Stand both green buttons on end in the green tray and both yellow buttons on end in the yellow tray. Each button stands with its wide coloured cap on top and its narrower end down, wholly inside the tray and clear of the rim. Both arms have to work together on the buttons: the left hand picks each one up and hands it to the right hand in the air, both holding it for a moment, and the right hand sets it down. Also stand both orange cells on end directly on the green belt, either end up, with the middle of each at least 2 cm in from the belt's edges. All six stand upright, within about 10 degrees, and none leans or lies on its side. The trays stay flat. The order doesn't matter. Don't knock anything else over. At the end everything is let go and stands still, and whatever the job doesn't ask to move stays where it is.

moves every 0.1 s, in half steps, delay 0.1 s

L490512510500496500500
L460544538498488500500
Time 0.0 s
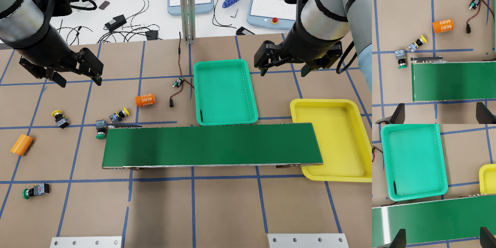C566 R552603326502598519600499492089 L432602323504600506600497498089

L413592575498474500500
L355652609496458502500
L369634595496462502500
L325678604496452502500
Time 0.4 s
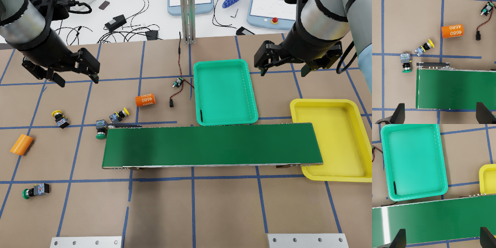C566 R552603326502598519600499492089 L424611330503600505600497507089

L365638573496462502500
L319682576496452500500
L358642551496462500500
L312688548496450500500
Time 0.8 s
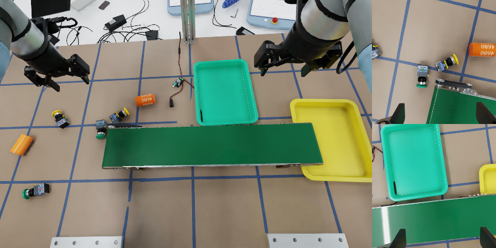C566 R552603326502598519600499492089 L405630341501600504597498525089

L354646531496462500500
L316686520496452502500
L360642509496464502500
L332672493496456502500
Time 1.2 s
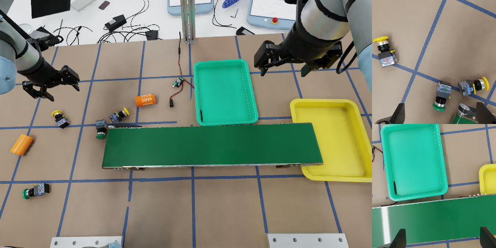C566 R552603326502598519600499492089 L385650346501600502591498542089

L324684478496452500500
L358650477496460500500
L368642469496462500500
L400610471498470500500
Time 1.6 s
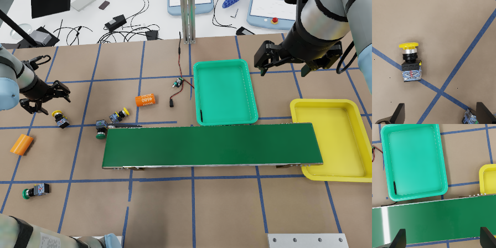C566 R552603326502598519600499492089 L366670345500600501582500557089

L432576477498480500500
L458548484500488500500
L476526490500494500500
L488514496
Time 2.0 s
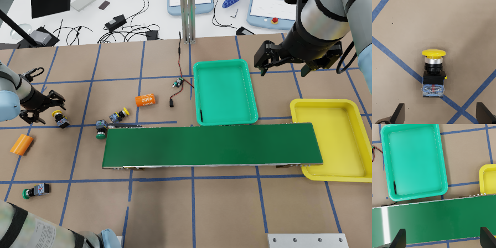C566 R552603326502598519600499492089 L357680342500600500576500565089

L494508498
L496504498
hold
hold
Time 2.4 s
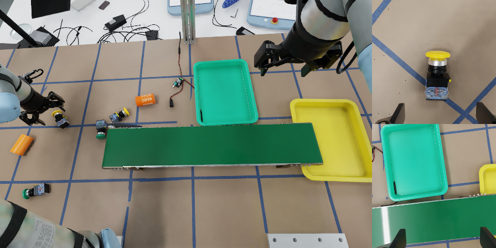C566 R552603326502598519600499492089 L356682341500600500576500566089

hold
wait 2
L500506504500502500482
L496514506500502500482
L494520508500504500482
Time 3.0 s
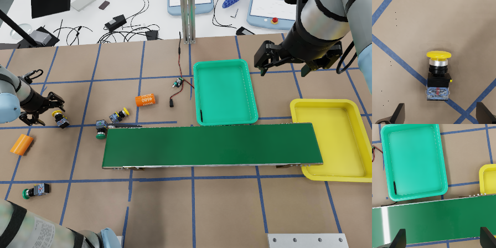C566 R552603326502598519600499492089 L355682341500600500575500566089

L492524510
L490526512500506500492
L488526512
L490522510
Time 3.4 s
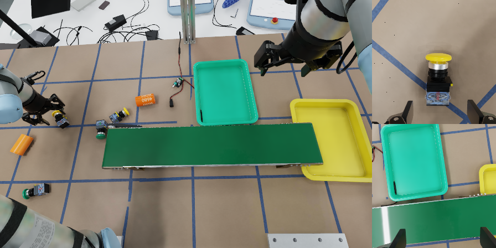C566 R552603326502598519600499492089 L355685342500600500577500564071

L492522508
L494522506
L496522504
L498522502
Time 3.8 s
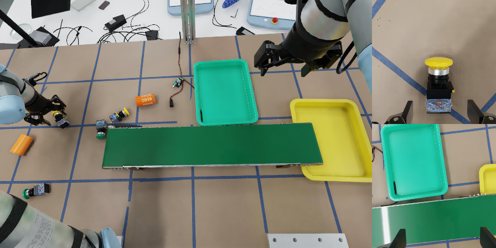C566 R552603326502598519600499492089 L354688343500600500577500563071

L498522502
L500522500
L500520500
L500518500
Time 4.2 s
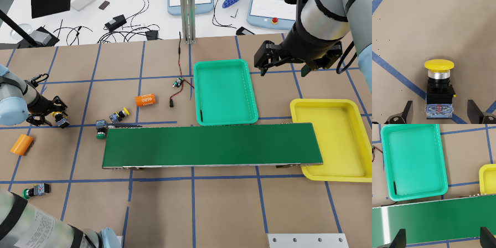C566 R552603326502598519600499492089 L354690343500600500577500563071

L500516500
L500514500
L500512500
L500512500
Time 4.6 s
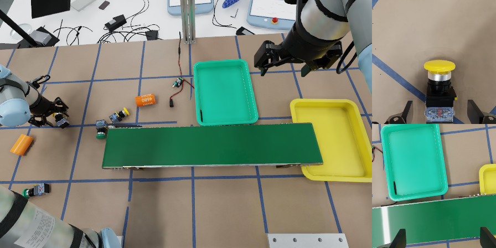C566 R552603326502598519600499492089 L354692343500600500577500563071

L500510500
L500510500
L500510500
L500508500
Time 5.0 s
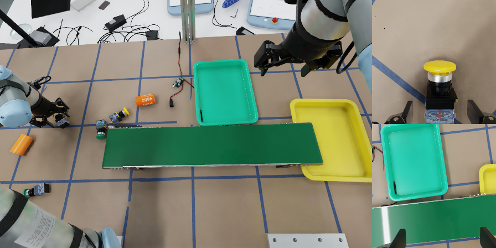C566 R552603326502598519600499492089 L354694343500600500577500563071

L500508500
L500508500
L500508500
L500510500
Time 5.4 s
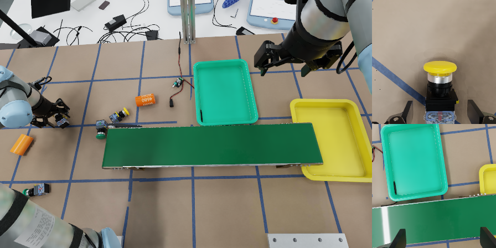C566 R552603326502598519600499492089 L354695343500600500577500563071

L500510500
L500510500
L500506500
L500504500
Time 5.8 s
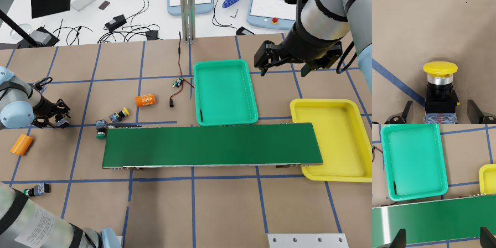C566 R552603326502598519600499492089 L354696343500600500577500563071

hold
hold
hold
L500500500500502500460
L500500500500502500460
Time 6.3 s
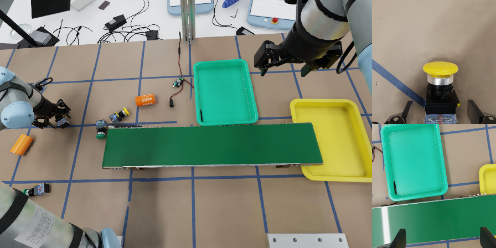C566 R552603326502598519600499492089 L354696343500600500577500563071

L500500500500502500460
hold
L500500500500500500460
L500500500500500500460
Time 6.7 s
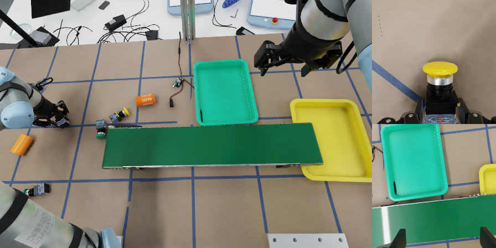C566 R552603326502598519600499492089 L354696343500600500578500563044

L506476500500500500460
L510452500500500500460
L526428498504506500460
L540410500508514500490
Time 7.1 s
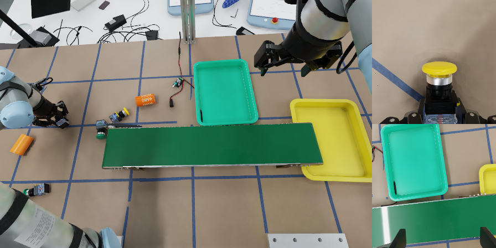C566 R552603326502598519600499492089 L354695343500600499578500562041

L562402499514528498490
L582400495518540496490
L606398493522550494490
L626398491526556494490
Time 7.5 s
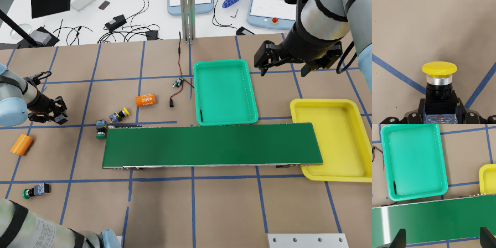C566 R552603326502598519600499492089 L360684343501600504584497554041

L642398491526560492490
L654398489528560492490
L620422491522546494490
L626422489522546494490
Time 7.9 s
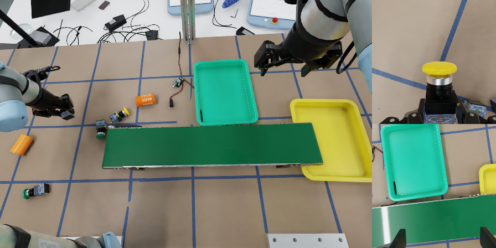C566 R552603326502598519600499492089 L374673342506599513593490535041

L630420489522548496490
L644412489524552494490
L656404487526556494490
L622424489520544496490
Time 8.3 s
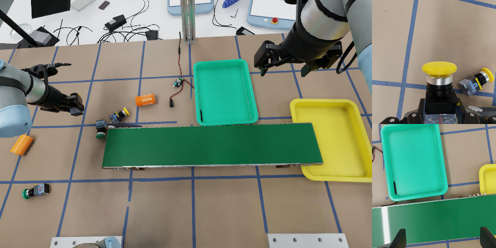C566 R552603326502598519600499492089 L392662340513597521598485512041

L626422489520546496490
L630420489522546494490
L644412487524552494490
L656406487526556492490
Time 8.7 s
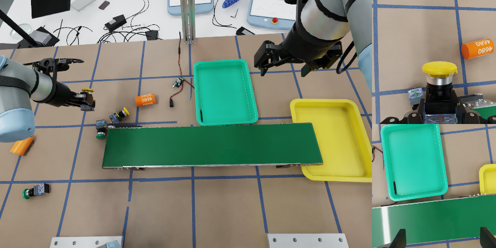C566 R552603326502598519600499492089 L408653339519595526598483491041

L622426489520544494490
L626424487520546494490
L630420487522548494490
L644410487524552494490
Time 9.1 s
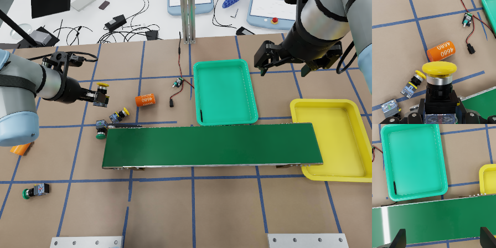C566 R552603326502598519600499492089 L424643338528591530593481469041

L656402487526556494490
L622422489522544496490
L626420489522546496490
L630416489522546494490
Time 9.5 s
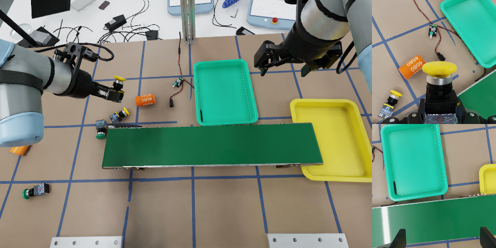C566 R552603326502598519600499492089 L441633336537588531584483448041

L644408487524552494490
L656402485526556492490
L622422487520544494490
L626420487522546494490
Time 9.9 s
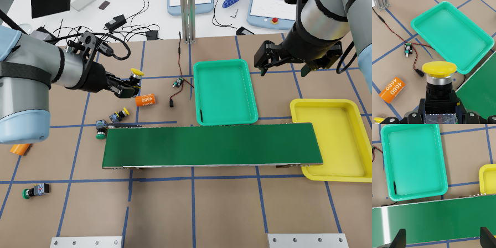C566 R552603326502598519600499492089 L457624335545584531571487431041

L630416487522546494490
L630418487524552494490
L630420487526556494490
L610432489524552494490
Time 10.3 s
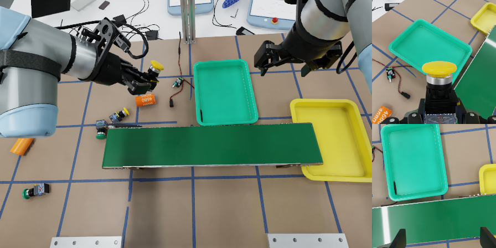C566 R552603326502598519600499492089 L470615334552580529558491419041

L592442491520546494490
L564460493514532496490
L540472496510520498490
L522484498506510498490
